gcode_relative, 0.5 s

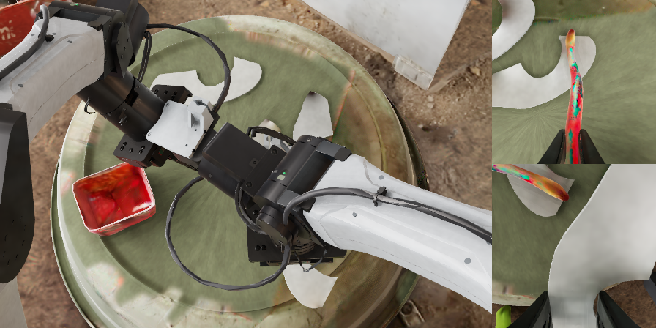R 178 -49 268, 3 1 -100, -2 -100 -1, 31. L 296 59 259, -31 -54 -79, -85 52 -2, 10. Camera 1 -9 1043, 34 1 -94, -7 -100 -4

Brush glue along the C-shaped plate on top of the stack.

T1 G91 G1 X0.0 Y0.0 Z0.0 A0.0 B0.0 C0.0 S0.0
T2 G91 G1 X-1.1 Y14.8 Z-1.6 A0.8 B-0.4 C-1.8 S6.8
